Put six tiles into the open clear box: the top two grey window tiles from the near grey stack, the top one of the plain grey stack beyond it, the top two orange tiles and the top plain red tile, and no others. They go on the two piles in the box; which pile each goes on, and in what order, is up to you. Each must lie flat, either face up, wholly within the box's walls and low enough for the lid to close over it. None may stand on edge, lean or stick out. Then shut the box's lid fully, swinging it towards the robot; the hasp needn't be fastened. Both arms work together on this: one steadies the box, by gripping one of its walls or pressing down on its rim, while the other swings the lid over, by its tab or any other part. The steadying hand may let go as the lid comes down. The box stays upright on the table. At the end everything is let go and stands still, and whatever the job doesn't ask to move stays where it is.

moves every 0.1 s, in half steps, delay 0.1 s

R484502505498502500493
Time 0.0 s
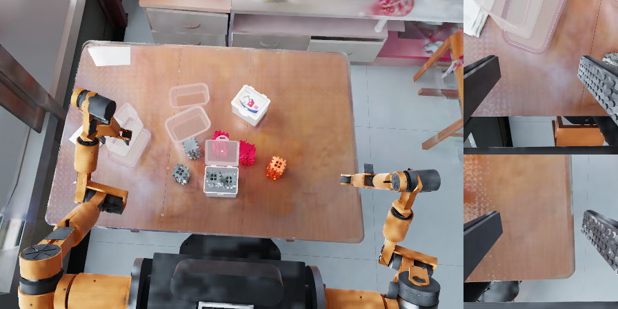C573 R605800315501597523599501490074e618780253 L404795348499600499600501493073e396767297

R472506508496504500493 L496502496
R439514520494510500495 L496502496
R412518532490514499500
R396518537488514501500
R390520540488516501500
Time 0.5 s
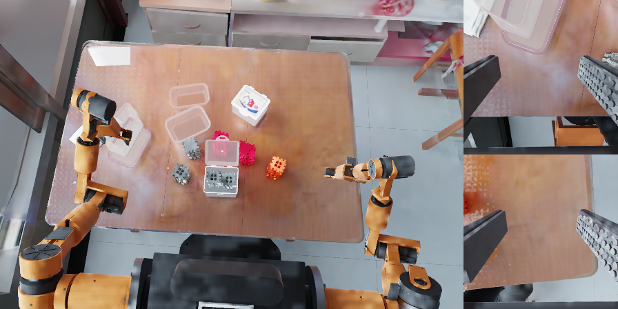C573 R587804321502599516598501478067e605779262 L404795348499600498600501493073e396767297

R388520540488516501500
R388518540488516503500
R390520538490516503500
R390520538490514503500
R404518533490512503500
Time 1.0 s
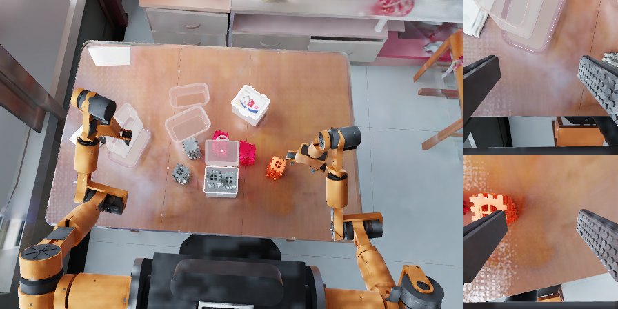C573 R557810332501600504593501462067e582775273 L404795348499600498600501493073e396767297

R418518528492512503500
R449528517494508502500
R474538508
R492532503e510506495
R500524500e516506497
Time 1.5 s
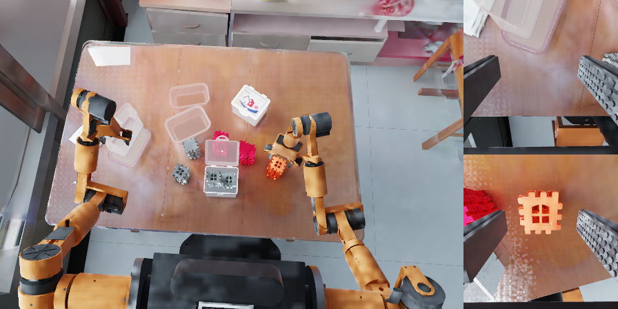C573 R544817336499600500590501456067e572772276 L404795348499600498600501493073e396767297

R504514500
R504504498
hold
hold
R502510498
R500520496
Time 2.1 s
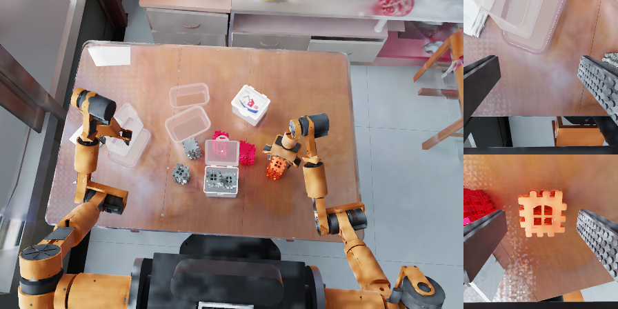C573 R544819337499600500590501456067e573773275 L404795348499600498600501493073e396767297

R500522496
R502520498
R502516498
R502512498
R502506500
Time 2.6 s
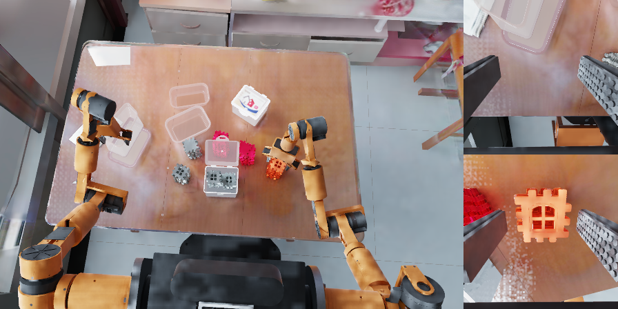C573 R544824336499600500590501456067e573774273 L404795348499600498600501493073e396767297

R502502500e510500503
Re510500503
hold
hold
hold
